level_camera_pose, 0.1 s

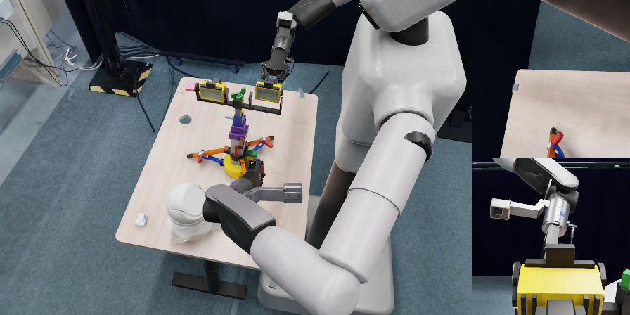R 105 752 837, -25 1 -97, -97 1 25, 22. L 71 868 603, 36 53 77, 9 80 -60, 29. Camera 1121, 0 80 60, 100 0 0
R526688459475501403403501525022 L518717401536553577509580440029

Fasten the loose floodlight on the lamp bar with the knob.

R526688459475501403403501525010 L518709404540544580506586449018
